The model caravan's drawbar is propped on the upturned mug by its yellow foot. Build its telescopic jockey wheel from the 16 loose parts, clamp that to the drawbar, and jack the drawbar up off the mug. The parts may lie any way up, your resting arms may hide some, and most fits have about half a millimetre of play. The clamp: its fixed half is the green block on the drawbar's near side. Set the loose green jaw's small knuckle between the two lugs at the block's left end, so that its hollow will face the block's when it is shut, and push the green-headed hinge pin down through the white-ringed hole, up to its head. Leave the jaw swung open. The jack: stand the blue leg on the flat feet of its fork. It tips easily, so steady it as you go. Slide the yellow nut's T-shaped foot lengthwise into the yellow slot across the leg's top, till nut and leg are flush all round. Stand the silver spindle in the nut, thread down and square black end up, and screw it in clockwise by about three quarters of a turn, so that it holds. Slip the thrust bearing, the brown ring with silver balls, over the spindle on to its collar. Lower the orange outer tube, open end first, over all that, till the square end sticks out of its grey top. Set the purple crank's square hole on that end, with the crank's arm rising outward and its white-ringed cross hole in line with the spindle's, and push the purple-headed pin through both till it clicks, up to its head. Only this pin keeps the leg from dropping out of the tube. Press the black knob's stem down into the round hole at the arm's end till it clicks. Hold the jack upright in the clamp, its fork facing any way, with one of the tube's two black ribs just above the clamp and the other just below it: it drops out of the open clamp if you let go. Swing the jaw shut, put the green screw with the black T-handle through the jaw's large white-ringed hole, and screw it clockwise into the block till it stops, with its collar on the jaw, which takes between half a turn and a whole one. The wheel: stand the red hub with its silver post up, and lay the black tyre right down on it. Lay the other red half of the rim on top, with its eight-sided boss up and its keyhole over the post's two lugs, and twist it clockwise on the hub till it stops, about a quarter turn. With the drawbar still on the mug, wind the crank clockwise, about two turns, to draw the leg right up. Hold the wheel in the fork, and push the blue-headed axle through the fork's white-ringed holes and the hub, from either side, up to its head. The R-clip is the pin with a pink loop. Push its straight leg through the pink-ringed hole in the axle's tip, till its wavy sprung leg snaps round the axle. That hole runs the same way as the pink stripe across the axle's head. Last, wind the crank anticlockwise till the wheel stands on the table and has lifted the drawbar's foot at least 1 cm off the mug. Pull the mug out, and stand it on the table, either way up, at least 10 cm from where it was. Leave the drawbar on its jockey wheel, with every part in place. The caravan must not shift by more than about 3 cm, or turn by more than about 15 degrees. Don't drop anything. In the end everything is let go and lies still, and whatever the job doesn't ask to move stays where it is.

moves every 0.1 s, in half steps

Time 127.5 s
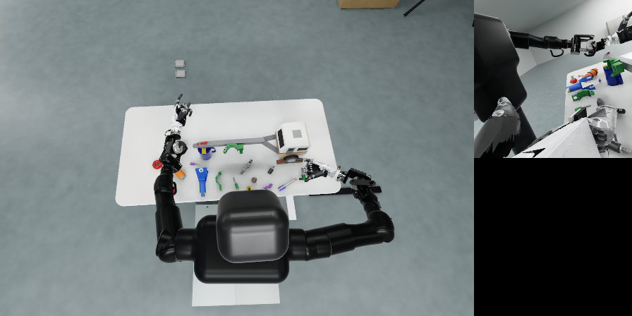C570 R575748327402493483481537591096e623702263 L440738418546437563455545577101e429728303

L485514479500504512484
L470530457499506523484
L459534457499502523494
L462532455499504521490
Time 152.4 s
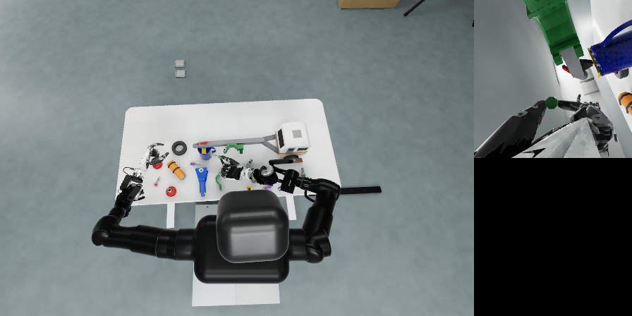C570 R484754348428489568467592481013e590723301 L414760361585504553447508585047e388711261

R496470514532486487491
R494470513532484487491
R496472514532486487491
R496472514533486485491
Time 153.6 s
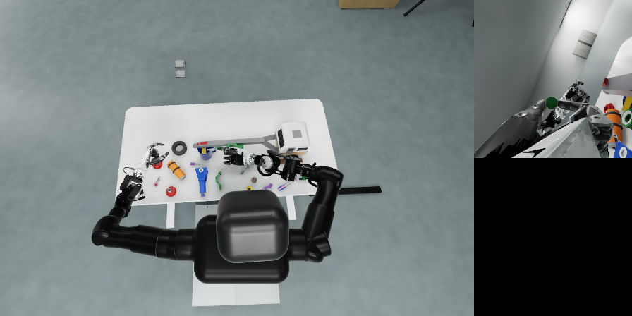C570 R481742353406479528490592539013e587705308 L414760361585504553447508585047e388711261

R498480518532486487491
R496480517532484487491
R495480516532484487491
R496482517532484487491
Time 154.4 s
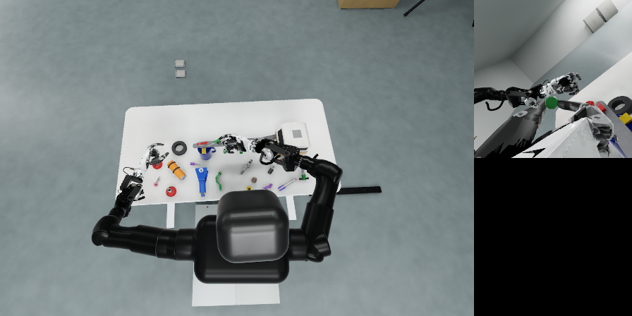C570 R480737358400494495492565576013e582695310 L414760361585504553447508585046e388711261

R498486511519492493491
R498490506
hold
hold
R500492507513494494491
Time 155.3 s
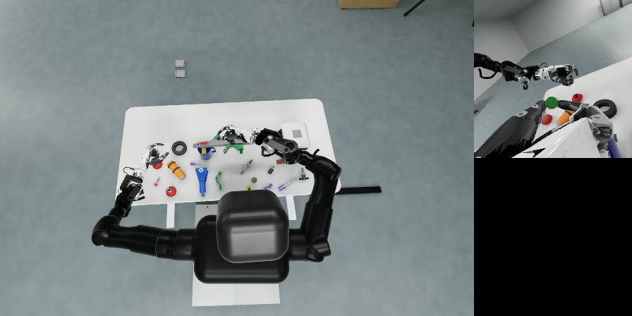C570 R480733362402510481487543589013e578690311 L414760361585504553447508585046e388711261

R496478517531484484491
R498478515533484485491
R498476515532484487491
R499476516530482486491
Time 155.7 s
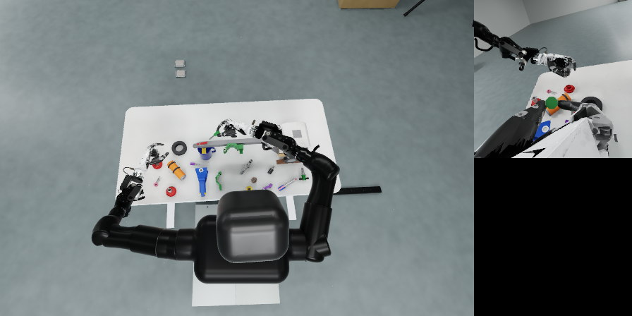C570 R480730364407526473479524595013e575685311 L414760361585504553447508585046e388711261

R498476515530482486491
R498476515530484486491
R499476513530484483491
R498474515530484483491
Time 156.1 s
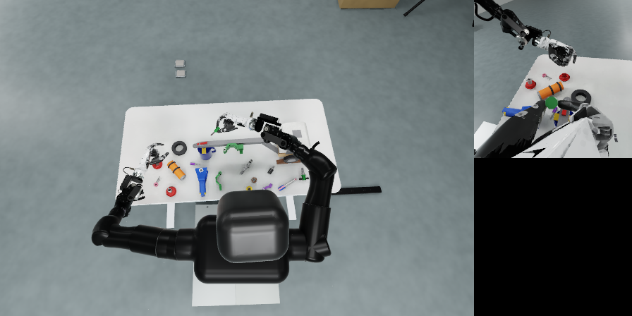C570 R481727367415543470469506595013e571682311 L414760361585504553447508585046e388711261

R496472514531484484491
R497474512530484486491
R497474512529482485491
R498474515530482483491
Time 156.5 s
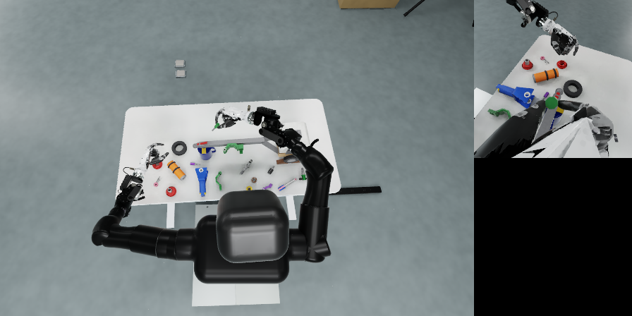C570 R481723370425559470457490590013e567678311 L414760361585504553447508585046e388711261

R496474514530484483491
R497474512530484483491
R497474512530482483491
R496482507517490492491
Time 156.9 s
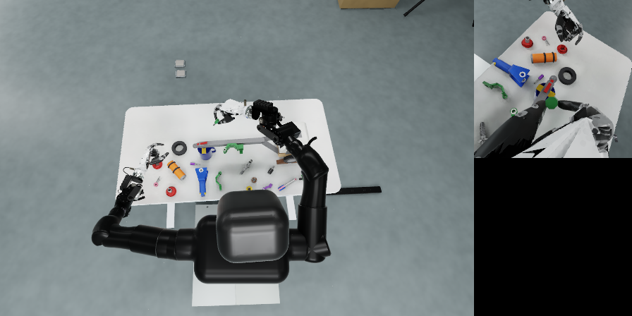C570 R481719373435572475446479581013e562675310 L414760361585504553447508585046e388711261

R496490502506498499491e502502501
hold
R503504502
R502504501
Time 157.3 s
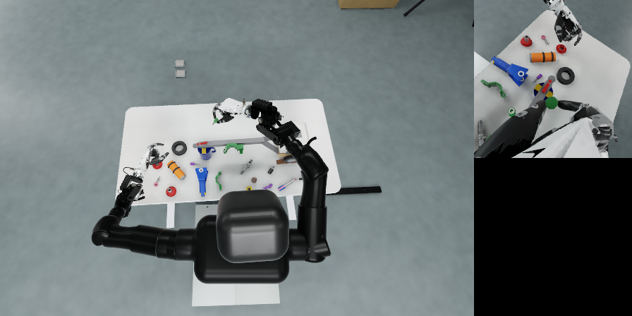C570 R481718373436573476445478581013e562675310 L414760361585504553447508585046e388711261

R502502501
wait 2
L502504497494496487500
L505508492486492474500
L509512489482490469500
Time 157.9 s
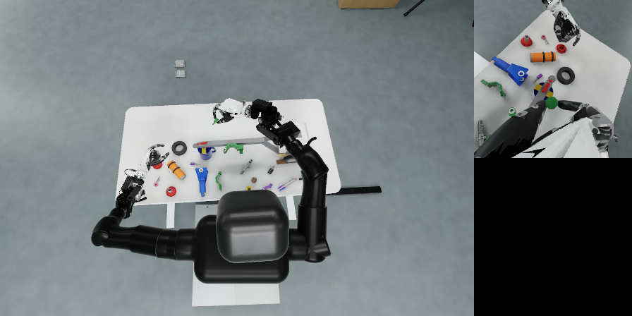C570 R481718373436573476445478581013e562675310 L415761360583497556446520582046e388711260

L509510489483490470500
L508508488483490470500
L509508487483490468500
L508508488483492468494
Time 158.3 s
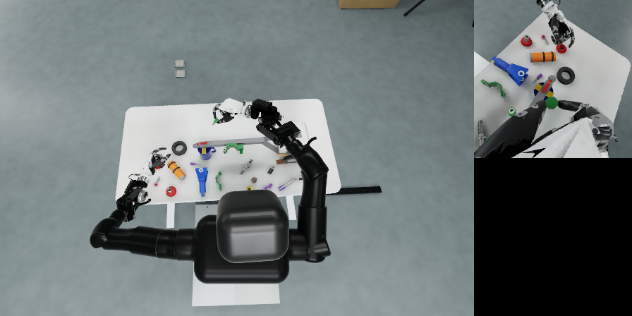C570 R481718373436573476445478581013e562675310 L416763358576486563447542574046e387711258

L509510489483492470494
L509508489483490470500
L510508488482490469500
L510508488483490470500
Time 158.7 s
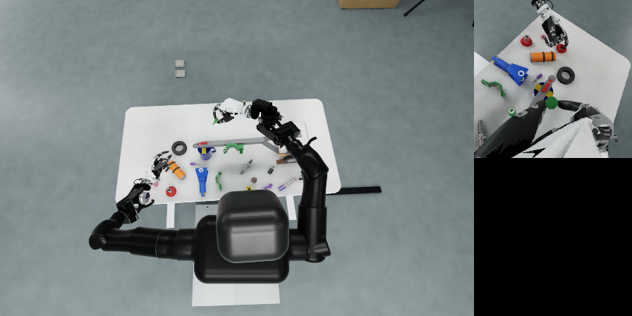C570 R481718373436573476445478581013e562675310 L418765356567478571454562563042e387711257

L510508488483492470500
L510510488482492469500
L510508488482490469500
L514506485483490470495
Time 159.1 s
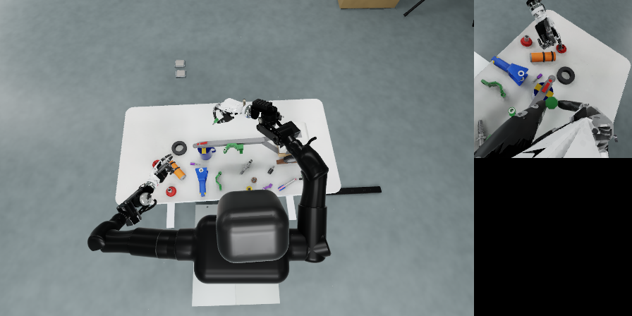C570 R481718373436573476445478581013e562675310 L420767354556473578466579551040e387710256

L517508485482492472495
L517508485481492471500
L517508485482490469500
L519508481482490469500e499500487
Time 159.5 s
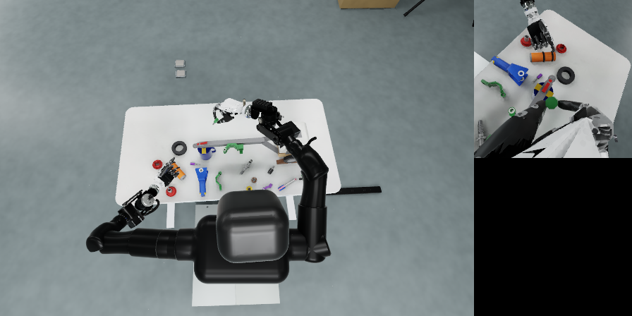C570 R481718373436573476445478581013e562675310 L424769351544473586481591538037e387709254

L520510480481492471500
L520512477479492473500
L520510477479492473500
L518508476481490471495
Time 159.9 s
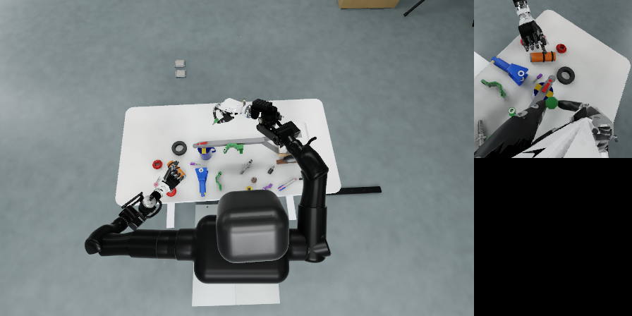C570 R481718373436573476445478581013e562675310 L427771347534477591497597526037e387709253

L516508475479490473495
L516508475478492472500
L516508475478492472500
L514510474479492473500
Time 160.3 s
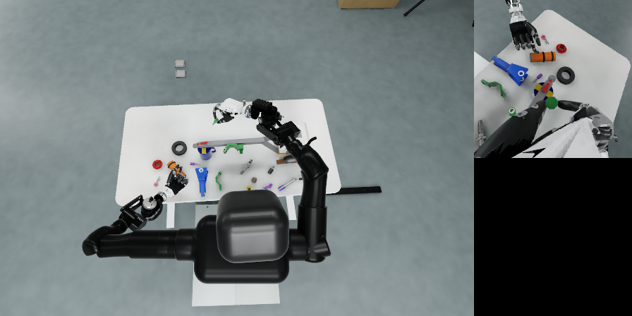C570 R481718373436573476445478581013e562675310 L431773342523485596517598511032e386707252

L514510474478492474500
L514510474478490474500
L514510474478490474500
L514514474477490473495
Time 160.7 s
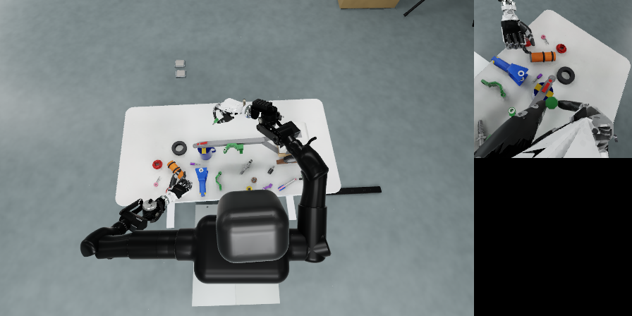C570 R481718373436573476445478581013e562675310 L435776335514499599538592496031e386705250

L516512475477490473495
L516512475478490474500
L517512473478490474500
L517512473477488473500
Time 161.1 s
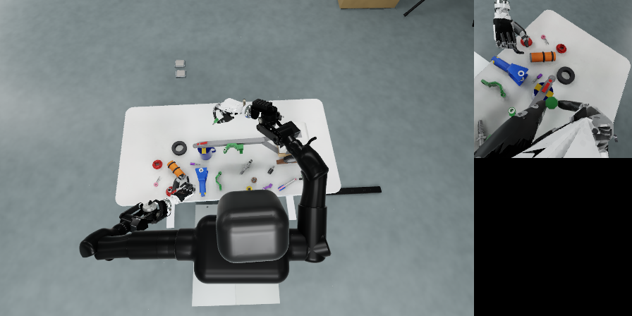C570 R481718373436573476445478581013e562675310 L438779330507513599557581486027e386704250

L518510476478488474500
L522508476478488474500
L524508477477488473500
L526506478478488474500
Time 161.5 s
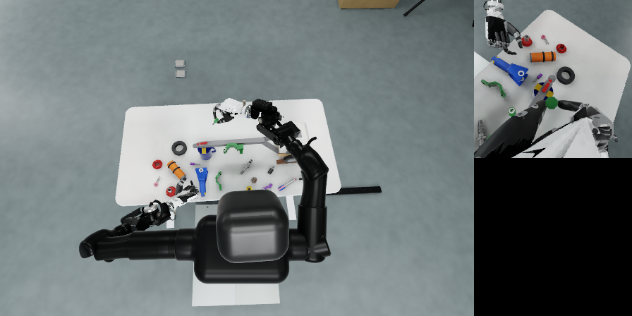C570 R481718373436573476445478581013e562675310 L443781325501529596572566479027e386704249

L527506479478486474500
L531506482480486475500
L529506488484488480500
L524504492486492484500
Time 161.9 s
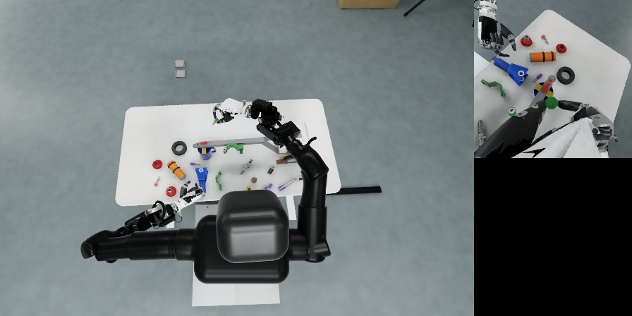C570 R481718373436573476445478581013e562675310 L449782322498541591584551479027e386706248

L520502494490494486500
L515502498494492491500
L515502498494492491500
L517502499495494490500
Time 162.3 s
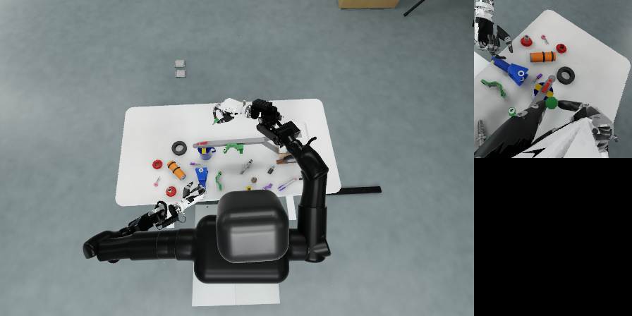C570 R481718373436573476445478581013e562675310 L452782321497546589588543481027e387709248

L515502498495494490500
L514502497494494491500
L508502498
hold
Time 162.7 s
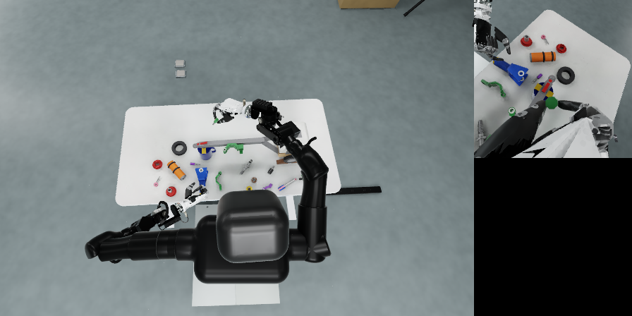C570 R481718373436573476445478581013e562675310 L454783320496549587591539482027e387711248

hold
hold
L519504500495490490500
L538508500488482478500
L553510498487480473500
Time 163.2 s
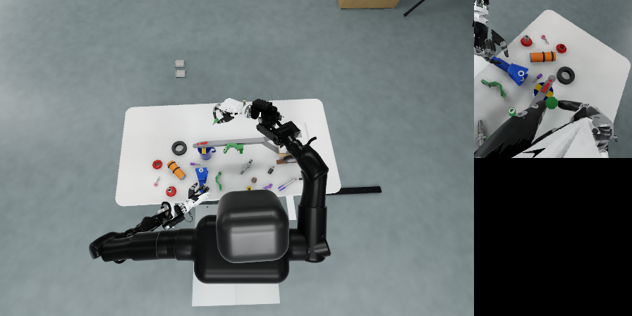C570 R481718373436573476445478581013e562675310 L459784321494554584595529488027e389716247

L555510499486478474500
L560510498484478473500
L558508499487480473500
L538504500492488483500
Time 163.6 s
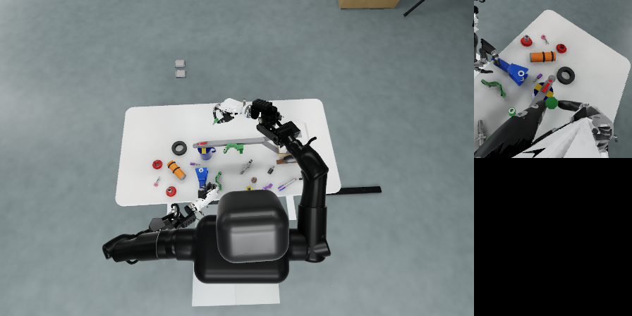C570 R481718373436573476445478581013e562675310 L469786320492563577599512500027e393728246

L529504499492490486500
L529506499491488485500
L532504499492488486500
L524504499492490490500
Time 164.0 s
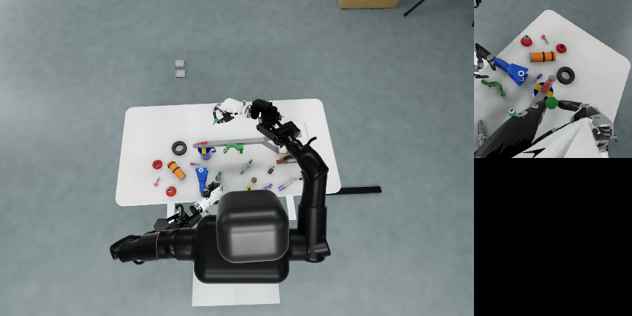C570 R481718373436573476445478581013e562675310 L474787321492568573600503508027e397734245

L517508504494494494500
L512508508498498496500e516520489
L506510509498498496500e516520489
L505510508498496496500
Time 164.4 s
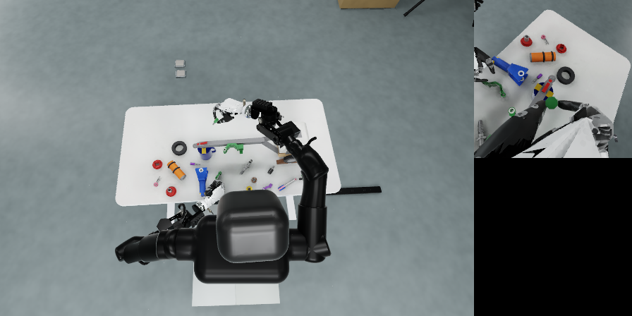C570 R481718373436573476445478581013e562675310 L477788322493570571599500510027e400738244

L505512508498496496500
L506508506
L504502505
hold
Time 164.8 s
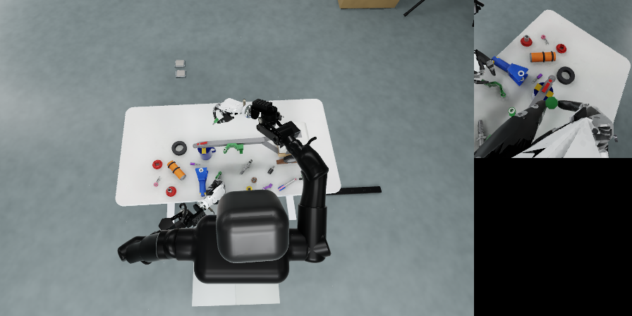C570 R481718373436573476445478581013e562675310 L477790323492571570599499512027e402740244

hold
hold
L500510512
L499518521
L498514518
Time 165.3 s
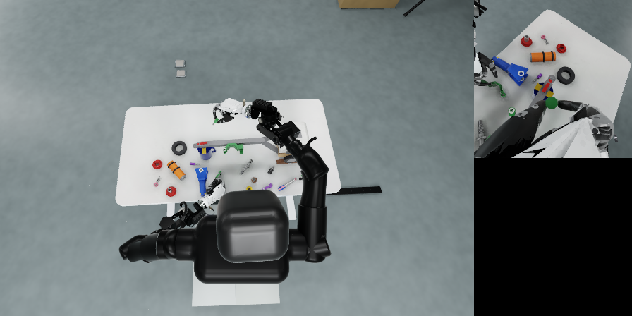C570 R481718373436573476445478581013e562675310 L477792324492571570599499512027e402741245

L498510515
L498512515
L498512515e514514492
L497512512e516514489
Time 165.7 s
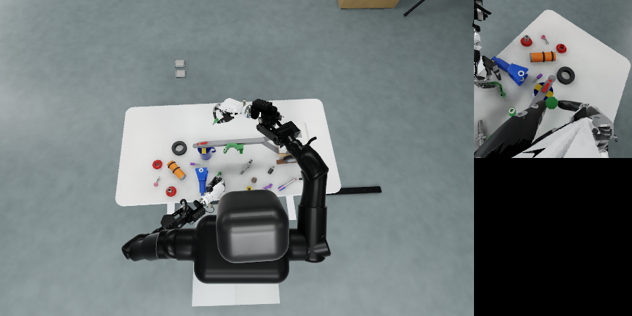C570 R481718373436573476445478581013e562675310 L477794328493570571599499512027e404743246

L498510506
L498510506
L499510509
L499508509
